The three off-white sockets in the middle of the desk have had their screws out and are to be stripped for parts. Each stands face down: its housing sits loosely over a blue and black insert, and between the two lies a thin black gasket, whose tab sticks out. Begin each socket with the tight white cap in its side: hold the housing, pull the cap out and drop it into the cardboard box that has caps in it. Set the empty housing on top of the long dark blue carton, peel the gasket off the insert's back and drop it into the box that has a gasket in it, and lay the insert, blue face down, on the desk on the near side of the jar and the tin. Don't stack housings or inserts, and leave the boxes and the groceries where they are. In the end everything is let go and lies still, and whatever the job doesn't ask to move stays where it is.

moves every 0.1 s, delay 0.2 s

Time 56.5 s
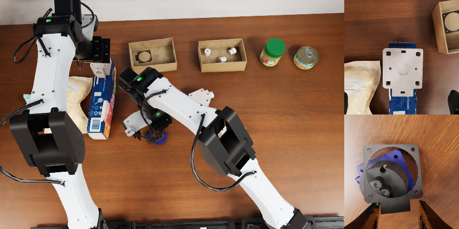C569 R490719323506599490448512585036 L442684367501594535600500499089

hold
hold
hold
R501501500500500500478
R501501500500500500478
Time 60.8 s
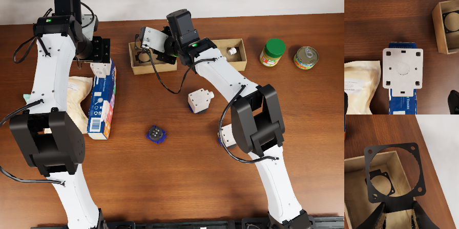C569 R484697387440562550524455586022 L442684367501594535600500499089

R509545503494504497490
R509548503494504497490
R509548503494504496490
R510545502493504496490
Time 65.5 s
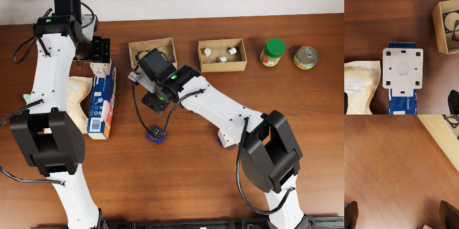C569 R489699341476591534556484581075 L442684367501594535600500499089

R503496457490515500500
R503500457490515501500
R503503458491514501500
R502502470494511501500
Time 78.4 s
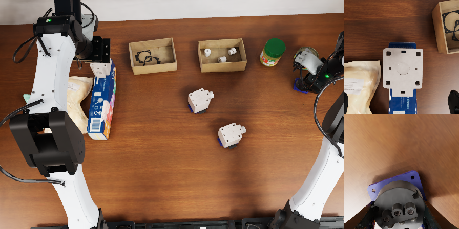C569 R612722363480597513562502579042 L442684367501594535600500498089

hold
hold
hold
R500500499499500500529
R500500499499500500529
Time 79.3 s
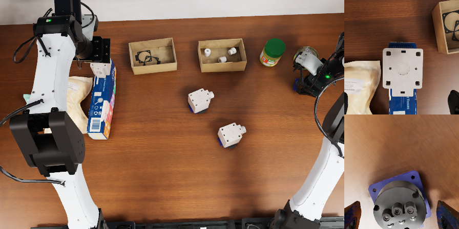C569 R612722363480597513562502579069 L442684367501594535600500498089

R502487506503500499500 L515500494503504500500
R504474511506500498500 L528501488506509499500
R504474512507500498500 L526498486504508500500
R502463512507497498500 L532487484507511499500
R498454510507493500500 L535483486511513498500
R498449512508491500500 L536486483511514498500
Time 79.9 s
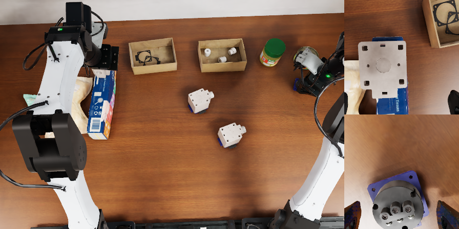C569 R612721363479597513561503579069 L449688365503593537600500492089

R491447512510488501500 L538488482510515498500
R484447509509485501500 L537491482509516498500
R478447508509483502500 L536492481509516497500
R470453509510482502483 L537491481510517496500
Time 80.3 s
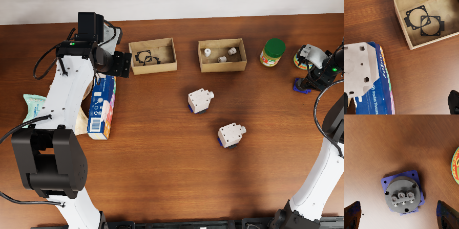C569 R610710362475596511554505584069 L460687361510588546598500479089

R459463509510480503483 L538491481510517496500
R455470505508481503491 L536491482509516496500
R453471503509480504500 L537492482509517496500
R452472499508480504500 L537492481509518495500
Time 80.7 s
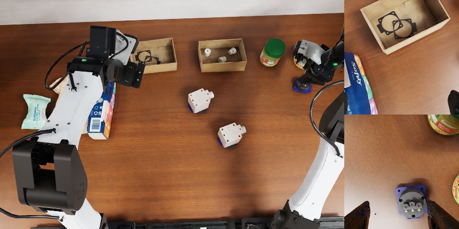C569 R601704363469595508538504592053 L472687357520583552593499464089

R456475497507482504500 L534492481509517495500
R455478497506481505500 L535492481509517494500
R453479496505481505500 L537492480509517494500
R457479497506482505500 L535492481508516494500
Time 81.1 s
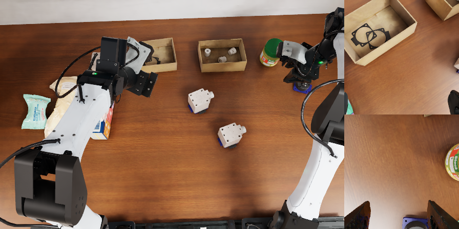C569 R588702362463593504520504598052 L482687353532577555587499450089

R455480497505482505500 L536492480508517494500
R454481496505481506500 L536492480509518493500
R457482498505483505500 L534493479508517493500
R456483500506482505500 L535496478507517493500
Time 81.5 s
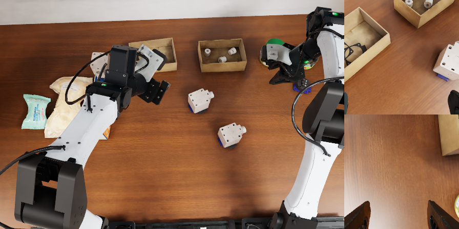C569 R575701359457590495501506600052 L493687350545571555578499438089

R455484501506482505500 L537498479507517492500
R456487501505483506500 L536499479507517492500
R454493500504483506500 L532509481505517492500
R453498499504483506500 L529521483504517492500
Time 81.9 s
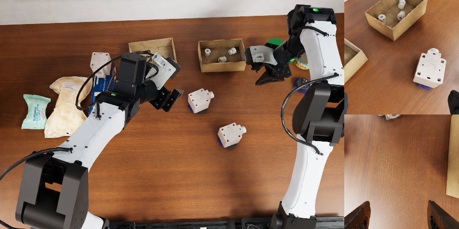C569 R561697358455589490483503599052 L504687346558562553568499426089

R454498498504484506500 L526530484503517493500
R458500497503485505500 L520540484500516495500
R465503498502488504500 L515537486499515496500
R472505499501490504500 L511530489500513496500
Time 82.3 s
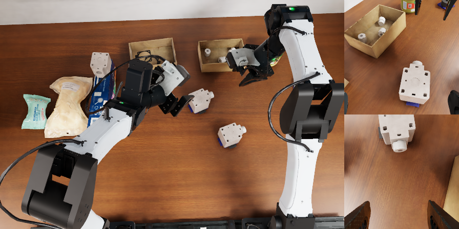C569 R548698356453586483467500594052 L511692345570553548557500418089

R477505499501492503500 L508524490500511496500
R481502500502494503500 L506519490500509497500
R485501500501496502500 L503517491499506498500
R487502501 L502515493499504499500
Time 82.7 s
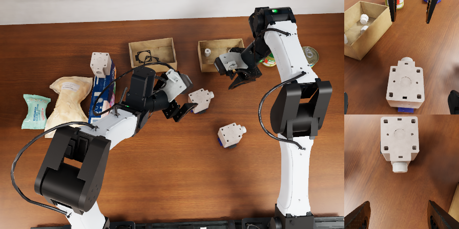C569 R542702355453585478459501591052 L515699344576550542548499412089

R488505501500498501500 L501516493499503500500
R488506501 L500516494499503500500
R488506501499499500500 L501516493499503500500
R488506500 L501516493498503500500
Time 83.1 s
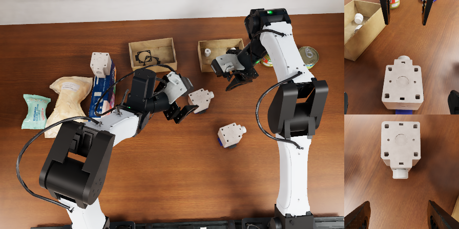C569 R540703354453585476457502590052 L516702344577549541547500412089

R490506501 L500514493498503500500
R492502502 L500511493
R493500501 L500507494
R494500500 L500506494
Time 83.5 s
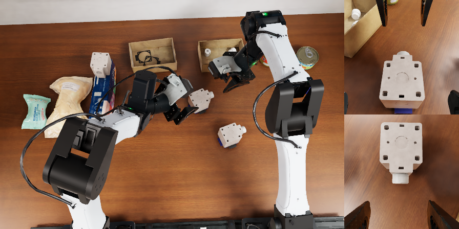C569 R538705354453585475456502590052 L516705343578549540546499411089

R494500500 L500506494
R494500500 L500506495
R494499500 L499505496
R496499499 L500502498
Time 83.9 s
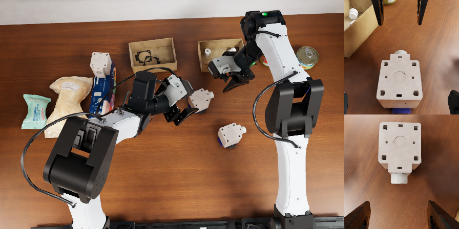C569 R538705354453585475456502590052 L516706342578549538545498411089

R498499501
hold
hold
hold
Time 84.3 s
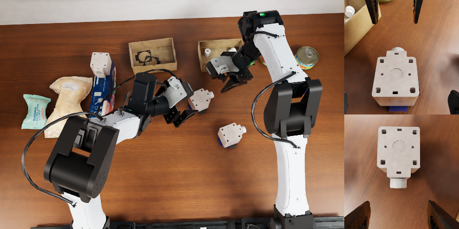C569 R537705354453585475456503590052 L516706342579549537544498410089

R498508499 L505507504
R496517497 L511513508
R495521492 L514518509499501500500
R494513491 L516514511
R494505493 L517504513
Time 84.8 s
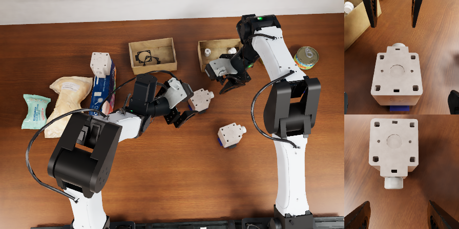C569 R536712353453584475457503590052 L517712342578550536544496410089

R495500495 L515500512503500499500
R496496496 L512500511
R496493498 L511500511
R496493498 L511500510
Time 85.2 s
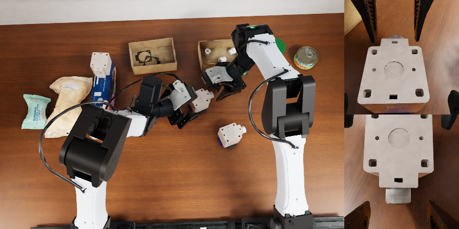C569 R534718352453584473457505590052 L520716343579550535542497409089

R497490499 L510497509
R497490498 L509497510
R497491499 L509498510
R497490499 L509497510
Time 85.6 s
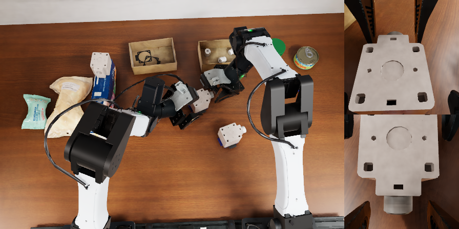C569 R534720351453584473457505590052 L521718344579550535542498409089

R497488499 L508496509
R498486500 L508493509
R499485500 L507492509
R499485501503500501500 L507492509
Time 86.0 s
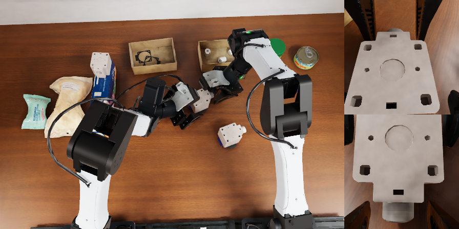C569 R533721351453584473457505590052 L521720344579550535542498409089

R499485501503500501500 L507492508
R499485501503500501500 L506494506
R499488502 L503497504
R500494501 L501499503
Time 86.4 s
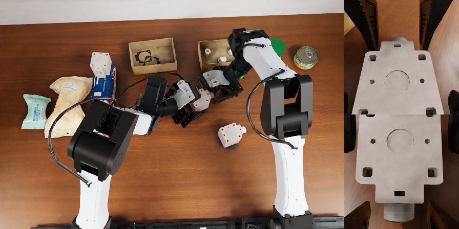C569 R533719351453584474457504590052 L523718346579549536542499409089

hold
hold
hold
hold
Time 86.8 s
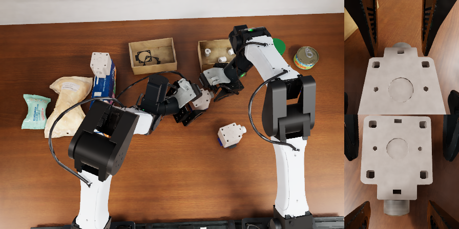C569 R533717351452584475457502590052 L523718347579549537543498410089

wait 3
R500501500500500500460 L500500499500500500460
R500501500500500500460 L500500499500500500460
R500501499500500500479 L500500499500500500472
R501501499500500500489 L499500500500499500486
R501501499499500499489 L499500500500499500487
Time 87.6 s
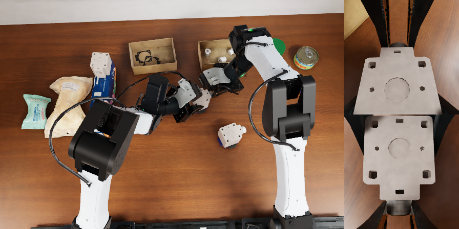C569 R533717351452584476457502590021 L523718347579549537543498410054

R500501499499500499489 L499500500500500500487
R503501501
R505501502
R507501503
R510501504
R509501505
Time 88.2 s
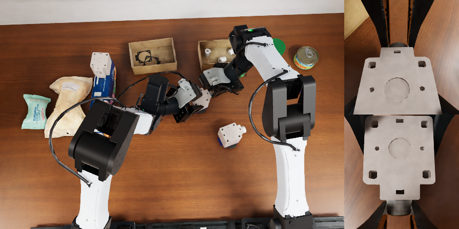C569 R533717351452585476457502590021 L523718346579549537543498410054

R511502506
R512504508 L498502500
R512505508 L498502499
R511505508 L499502499
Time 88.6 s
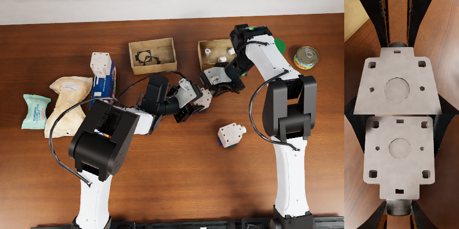C569 R534716351453584474457503590021 L524717346580548536542499409054

R511505509 L498502499
R511505509 L498502500
R511505509 L499502499
R510505508 L499502499
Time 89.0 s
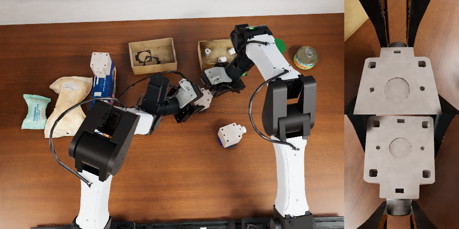C569 R534716351453584474456503590021 L524717346580548536542499409054

R509504506 L499502499
R505503503
R499504499
R496505497
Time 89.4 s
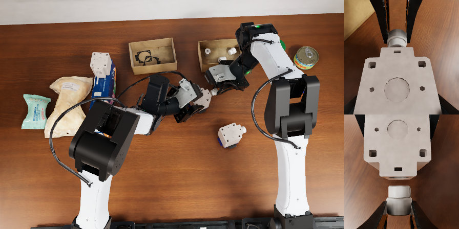C569 R538716354452585477458501591021 L524718347579549537543499410054

R497504497
R497502498
R497500498
R497500498
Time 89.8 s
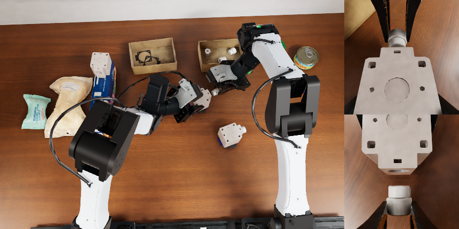C569 R538717354452585476458502591021 L524718347579549537543499410054

R497500499
hold
hold
hold
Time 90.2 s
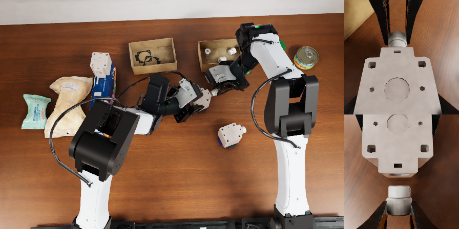C569 R537717354453585475457502590021 L524718347579549537543499410054

hold
R503491505502500501490
R505482511505500502490
R507471514505505502490
R509465512503510502490
R510463514501518502490
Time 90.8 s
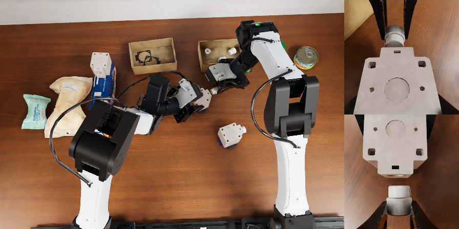C569 R537714355452585477456500590021 L524718346579549537543499410054

R511458519501525503490
R509456526502528504490
R507454530503530504490
R506460533503531504490
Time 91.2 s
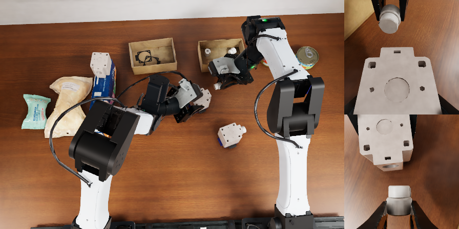C569 R540709358450585482473504596021 L524718346579549537543499410054

R505466532502531505490
R506469532502531505490
R506471531501531505490
R507473529500531505490
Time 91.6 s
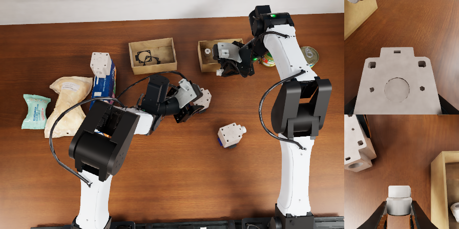C569 R541706369447585499500501600021 L524718346579549537543499410054

R507476529500531505490
R509480529499532505490
R511484528498532505490
R512494525498530504490
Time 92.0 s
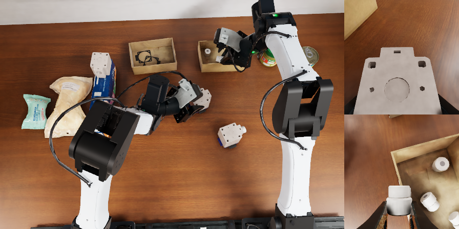C569 R541705379446583515527500596021 L524718346579549537543499410054

R513503523498527503490
R512508512497520502490
R510509506498513502490
R508506501498508501518
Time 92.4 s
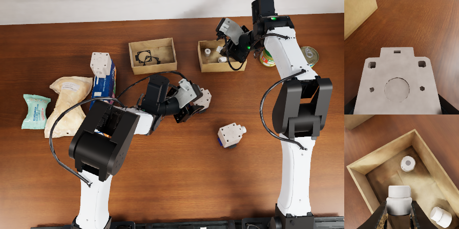C569 R542707388450582528550501587021 L524718346579549537543499410054

R507499500499505501518
R506495501500504501512
R506495501501503501500
R506495501
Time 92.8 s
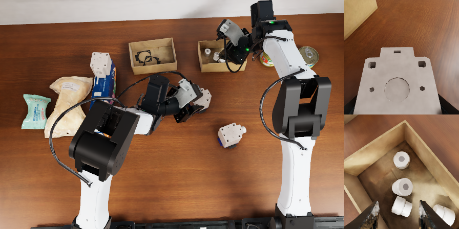C569 R543710387450582529553503585037 L524718346579549537543499410054

R506495501
R506492501 L503487504503500498490
R504490502 L506474509506500496490
R502490501 L506470509505500496490
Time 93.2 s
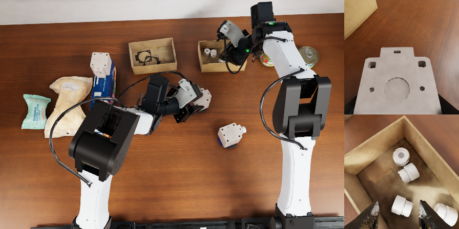C569 R544711387451582529555504584037 L524718346579549537543499410054

R500488502 L506467509505500496490
R499490502 L506461509505499496490
R499494501 L506455510506499496490
R500498501 L506447511507500496490
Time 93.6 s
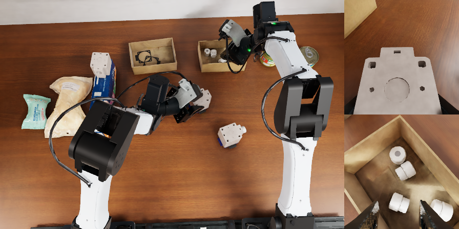C569 R544709388451582530556503583037 L524718346579549536543497410054

L507442512508500496490
R498487506503500500500 L501429514509494496490
R497474512506500501500 L495416516510489496490
R498475512506500501500 L496426516510490496490
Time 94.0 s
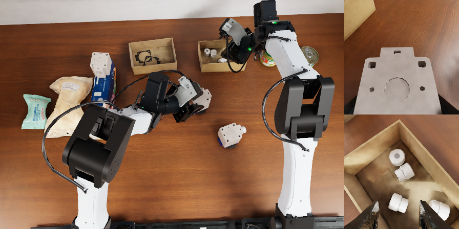C569 R544709388451581530556503583037 L523711345579551535543495410054

R496476500504501500500 L486439514509488497490
R493483487500503498500 L474456511505485498490
R492484479498505497500 L463458510504482499490
R494490485498504497500 L471462510505486499490
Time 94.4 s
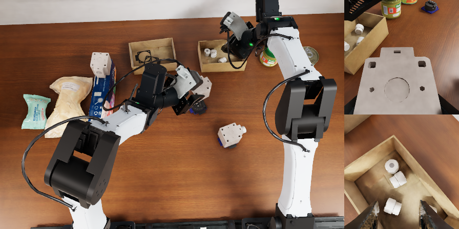C569 R544702389451580535557499582037 L520696346575548544552498414054

R489497479496505496500 L469467510506486499490
R488504470494507494500 L464476507505485499490
R486505462492509493500 L455480506504482499490
R489501473495507495500 L466477508505485499490
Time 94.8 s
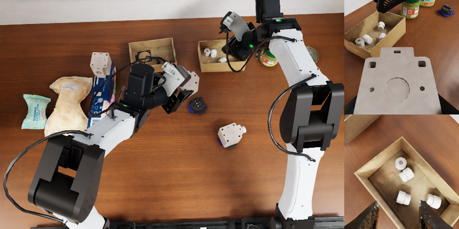C569 R543698381456583535561499579037 L509692346568549554563498422054

R491500474495509494522 L467474509506485499490
R492504468493511493522 L463474509506484499490
R490507460491512492511 L455476508506481499490
R487506458491513492500 L452476508506480499490
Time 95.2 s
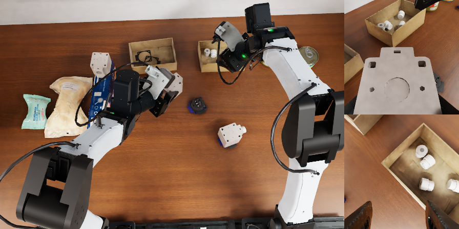C569 R539697371463587534567500574059 L497693346559551562573498432054

R489505458491514492500 L453477508506480499490
R491506458490514492500 L453476508507480499490
R492507458490515492500 L452477508506480500490
R492507458490515492500 L451477507506480500490
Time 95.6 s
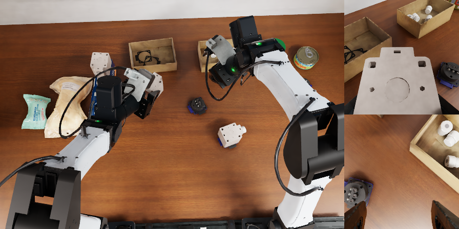C569 R534696357472592529574501567060 L483692346546552572585498447054

R492507458490515492500 L451478507506480500490
R495506472493511494500 L466480506505486500490
R495512476494510494500 L466480505505486500490
R495518474493510494500 L461480504505485500490
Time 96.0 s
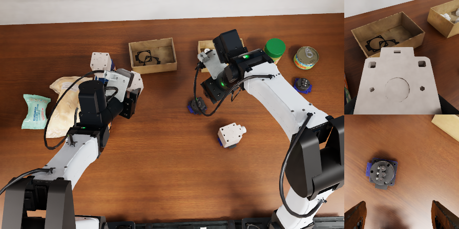C569 R530696344481595523582502558060 L468691346533552579593498463054

R492523467491511493500 L452481503505482500490
R494518474493509495500 L463481504505486501490
R497521485494508495500 L465488503504487501490
R500526493495508495500 L464492503504486501490
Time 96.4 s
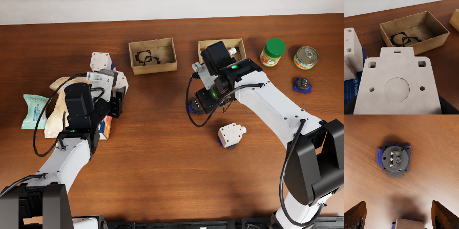C569 R527701335487597518586502550060 L457691346521552583597498476054

R499531495495506495500 L461495503505485501490
R499531495494504495500 L471491505505489501490
R500533495494502495500 L480499504504491501490
R500532497495501495500 L486505505503492501490
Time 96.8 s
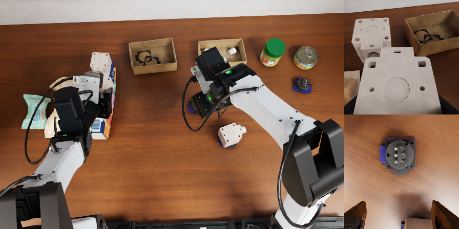C569 R527703335488598518590503544060 L447692345512552585599499487054

R500532497495500495500 L488510504502493500490
R501531496495500495500 L488509504502493500490
R501529495495500495500 L489503504503493501490
R502525494495499495500 L490501504502494501490
